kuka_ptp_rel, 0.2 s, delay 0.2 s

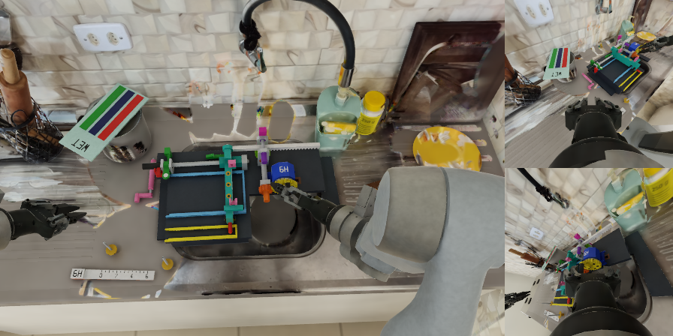R joints -115 -86 17 118 -161 15 -55, 531 -153 109, 67 54 -51, 3 -71 -70, 80. L joints -116 -20 162 -114 -89 36 21, 467 302 163, 48 -39 -79, -63 -77 0, 22. Camera 126 -62 952, 48 -2 -88, -4 -100 0

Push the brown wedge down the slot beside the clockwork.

R: PTP_REL {A1 7.08, A2 -1.80, A3 -2.71, A4 1.59, A5 0.55, A6 -10.55, A7 4.89}
R: GRIP(79.9)
